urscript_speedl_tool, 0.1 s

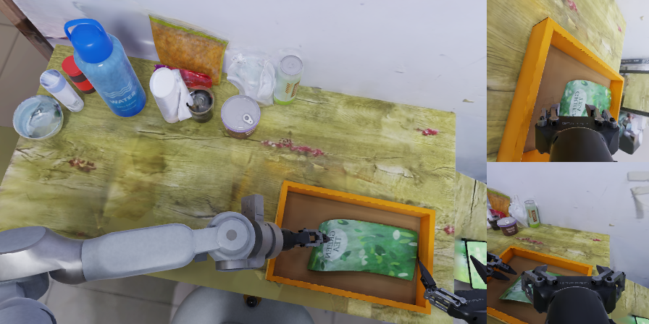R 410 739 30, -8 56 82, 99 -1 10, 102. L 192 891 78, 71 71 6, 70 -71 5, 55. Camera 936, 1 96 29, 100 -1 0

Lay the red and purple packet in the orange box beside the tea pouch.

speedl(in_tool([0.000, 0.000, 0.000, 0.00, 0.00, 0.00]), a=5) # right
rq_move(0) # right
speedl(in_tool([-0.001, 0.010, -0.011, 0.00, 0.00, 0.00]), a=5) # left
rq_move(115) # left
